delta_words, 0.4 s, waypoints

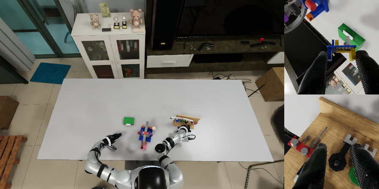R 352 1099 339, 51 65 56, -84 52 16, 29. L -171 1074 265, 69 45 56, -64 74 19, 33. Camera 1169, 0 87 49, 100 0 0

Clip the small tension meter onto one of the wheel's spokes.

R open 1 L right 56 up 11 near 18 tipaway 2 cw 6 tipright 19 close 33
